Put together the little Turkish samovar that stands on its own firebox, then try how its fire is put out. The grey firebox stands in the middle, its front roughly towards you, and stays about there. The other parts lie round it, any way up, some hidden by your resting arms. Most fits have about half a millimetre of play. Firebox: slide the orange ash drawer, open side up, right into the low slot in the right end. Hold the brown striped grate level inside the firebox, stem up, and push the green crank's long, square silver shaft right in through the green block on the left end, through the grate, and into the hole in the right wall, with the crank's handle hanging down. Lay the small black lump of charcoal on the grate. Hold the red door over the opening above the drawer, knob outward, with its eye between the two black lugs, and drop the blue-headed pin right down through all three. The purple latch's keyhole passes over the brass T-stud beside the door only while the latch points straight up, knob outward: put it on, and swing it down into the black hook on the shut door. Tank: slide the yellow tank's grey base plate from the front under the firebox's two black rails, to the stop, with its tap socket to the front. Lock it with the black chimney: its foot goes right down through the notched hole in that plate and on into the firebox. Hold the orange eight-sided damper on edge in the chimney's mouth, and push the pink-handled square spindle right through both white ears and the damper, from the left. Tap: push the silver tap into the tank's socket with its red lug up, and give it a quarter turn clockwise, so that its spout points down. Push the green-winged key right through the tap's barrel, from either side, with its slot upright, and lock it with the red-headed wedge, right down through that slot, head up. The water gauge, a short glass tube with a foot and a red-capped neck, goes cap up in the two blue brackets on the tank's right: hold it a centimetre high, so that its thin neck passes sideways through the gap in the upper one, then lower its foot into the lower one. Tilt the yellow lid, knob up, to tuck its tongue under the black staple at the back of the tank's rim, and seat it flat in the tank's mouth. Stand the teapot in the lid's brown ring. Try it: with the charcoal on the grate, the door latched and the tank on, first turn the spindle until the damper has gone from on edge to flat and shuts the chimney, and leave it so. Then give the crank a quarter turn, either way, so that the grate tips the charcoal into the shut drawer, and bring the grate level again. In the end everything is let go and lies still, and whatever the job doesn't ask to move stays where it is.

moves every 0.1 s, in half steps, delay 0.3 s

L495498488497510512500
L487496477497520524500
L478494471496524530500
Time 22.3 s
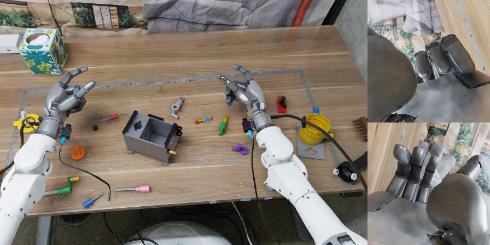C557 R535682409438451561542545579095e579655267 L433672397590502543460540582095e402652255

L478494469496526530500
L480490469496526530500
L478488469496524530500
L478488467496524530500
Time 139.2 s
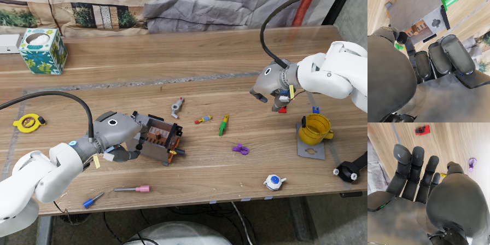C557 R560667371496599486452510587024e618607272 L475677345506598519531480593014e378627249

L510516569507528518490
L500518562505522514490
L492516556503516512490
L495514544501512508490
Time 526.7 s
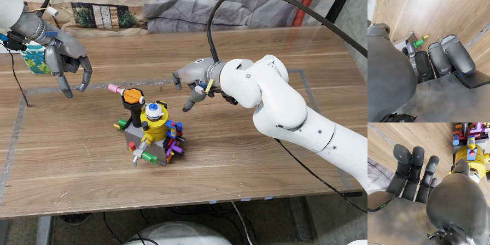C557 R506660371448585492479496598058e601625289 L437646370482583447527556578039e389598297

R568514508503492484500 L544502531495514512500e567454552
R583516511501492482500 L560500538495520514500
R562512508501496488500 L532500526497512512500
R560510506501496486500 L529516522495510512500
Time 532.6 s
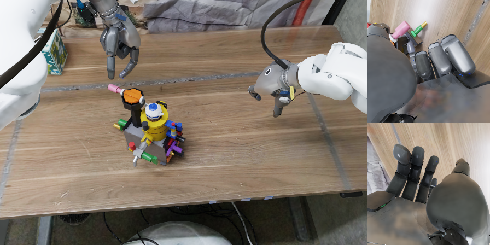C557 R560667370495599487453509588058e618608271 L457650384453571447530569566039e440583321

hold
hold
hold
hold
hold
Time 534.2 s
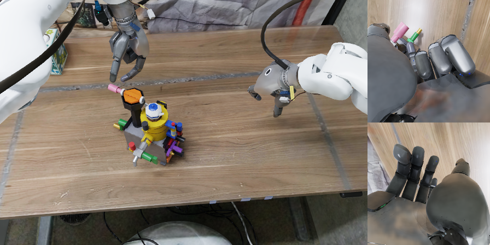C557 R560667370495599487453509588058e618608271 L459652383433563462531571563039e442578320

hold
L494498500
L494500500
L494500500
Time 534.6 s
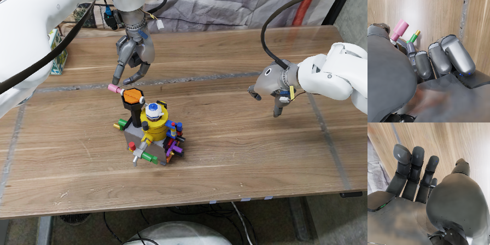C557 R560667370495599487453509588058e618608271 L460654382427560467532572562039e443576320

L498502500
Le508504501
hold
hold
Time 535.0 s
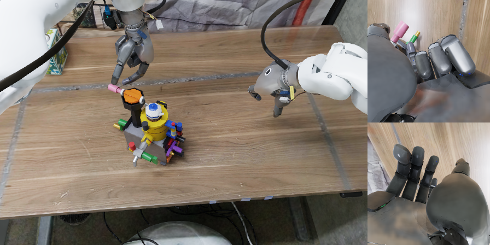C557 R560667370495599487453509588058e618608271 L459654382427560467531572562039e442575320

hold
hold
hold
hold
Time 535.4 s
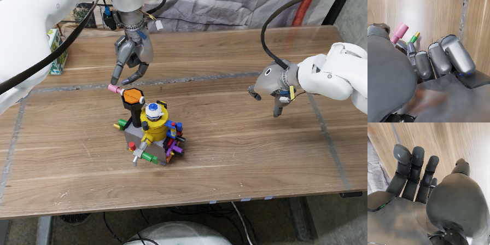C557 R560667370495599487453509588058e618608271 L459654382426559467531572562039e443575320

hold
hold
L494508496498500500500
L491516491
L489520491
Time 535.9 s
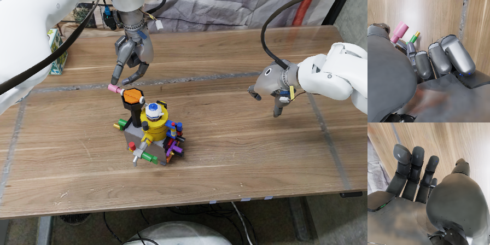C557 R560667370495599487453509588058e618608271 L459654382427559467531572562039e442575320

L487516491496500502500e496504500
L490514493e502506500
L490518493
L490514493
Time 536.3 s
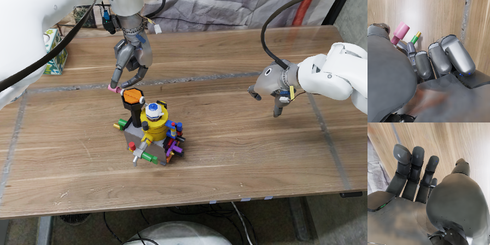C557 R560667370495599487453509588058e618608271 L458656381427559467531573561039e441575320

L490508495
L490508497
L492506496500500500460
L494502498500500500460
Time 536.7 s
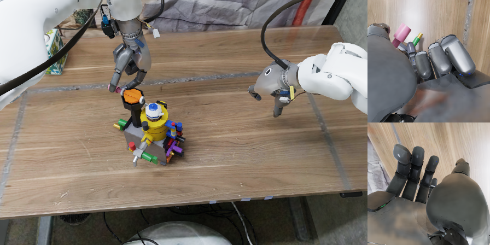C557 R560667370495599487453509588058e618608271 L457659380427559466531574560039e441575320

L496500500500498502489e504502500
L498500500498498502489
L498500500500500500489
hold
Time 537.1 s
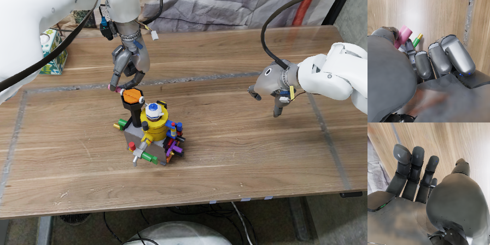C557 R560667370495599487453509588058e618608271 L456659379427559466531574560014e440574320

hold
hold
hold
hold
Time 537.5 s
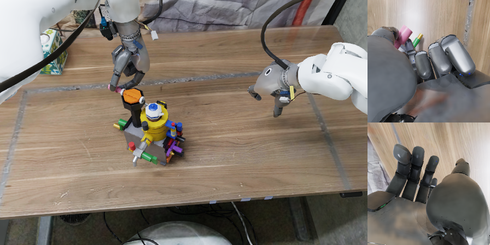C557 R560667370495599487453509588058e618608271 L456659379427559466531573560014e440574320

hold
L502502500512500495490
L502500498527500488490
L497498490533500484490
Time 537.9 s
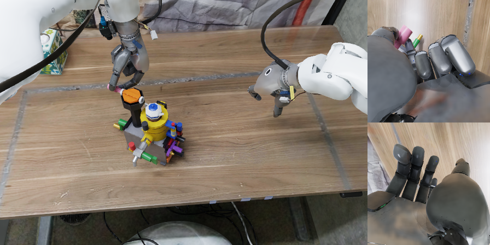C557 R560667370495599487453509588058e618608271 L456659379427559466531573560014e437569319

L497498488533500484490
L497498488533500486490
L497498488533500486490
L497498488531500486490
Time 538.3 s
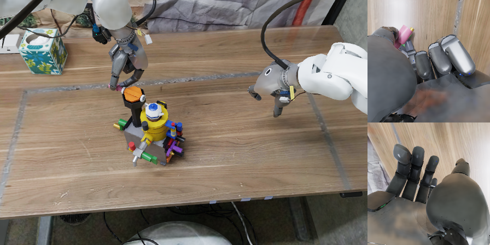C557 R560667370495599487453509588058e618608271 L456659381434572480537554575014e428553313

L495500488531500486490
L497500490533500484490e444478462
L495500488533500484490e444490466
L497500488531500484490
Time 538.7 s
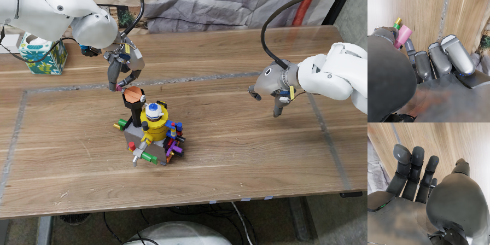C557 R560667370495599487453509588058e618608271 L456659380442582499542530586014e418543305

L499502488531500484490
L499502490533500484490
L497502490533498484490
L499504488531498484490
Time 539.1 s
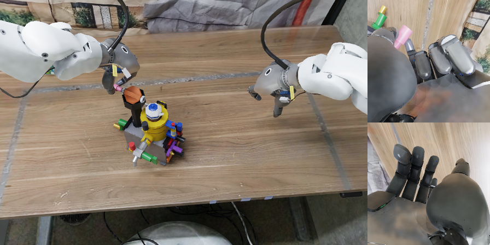C557 R560667370495599487453509588058e618608271 L456659380452585520544504590014e408541300

L497508488531500484490
L499508490531500484490e452570503
L497510490531498484490e454582505
L497510490531496484490
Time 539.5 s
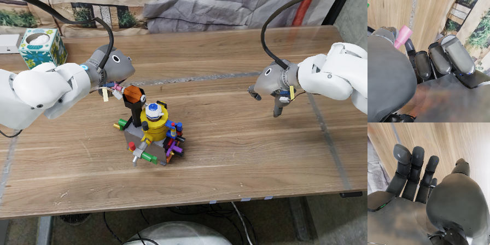C557 R560667370495599487453509588058e618608271 L456658380460583539543479588014e402547299

L499510490531498484490
L499510490531500484490
L497510492531500484490
L496510494531498482490
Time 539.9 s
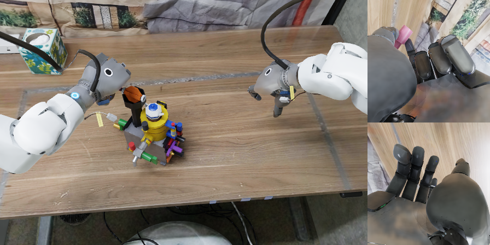C557 R560667370495599487453509588058e618608271 L456658380469575558539454580014e394561300

L496510496533498482490
L496508498519498489490
L496508498
hold
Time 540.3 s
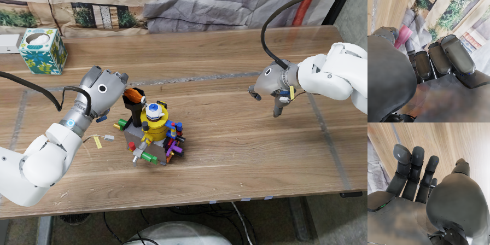C557 R560667370495599487453509588058e618608271 L456658379478560577532430564014e389581300

hold
hold
L500500500486498507490
L502500500473498514490
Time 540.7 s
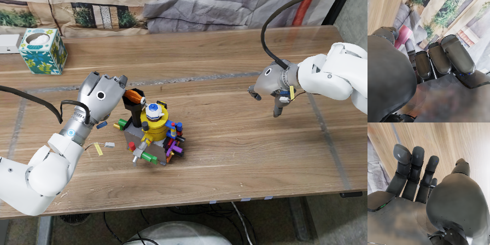C557 R560667370495599487453509588058e618608271 L456659378479559578530428563014e389584299

L504496498467502516490
L502496498467502516490
L502496498467502516490
L504496498467502518490
L502496498467500518490
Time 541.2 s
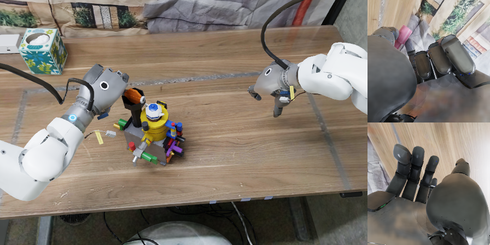C557 R560667370495599487453509588058e618608271 L456659379472572564536446576014e392570301

L502496500467500516490e519432485
L502496500467502516490e517444485
L502496500467502516490
L502496500467500516490
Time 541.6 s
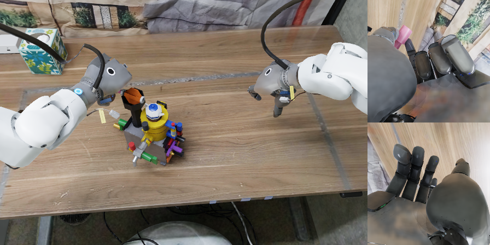C557 R560667370495599487453509588058e618608271 L456659379462581545540471587014e398554300

L504496502467500516490
L504496502467502516490
L504496502467502516490
L504496504467500516490
